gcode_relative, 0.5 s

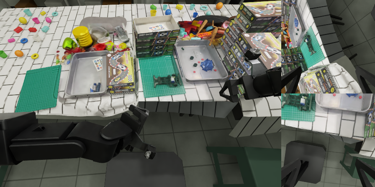R 437 -303 205, 34 7 -94, 18 -98 0, 99. L 347 26 134, 51 -51 -69, -61 36 -71, 99. Base. Camera 220 23 579, 49 0 -87, 0 -100 -1

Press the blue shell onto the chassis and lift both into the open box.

M100 (base) 24.2 2.4 0.0
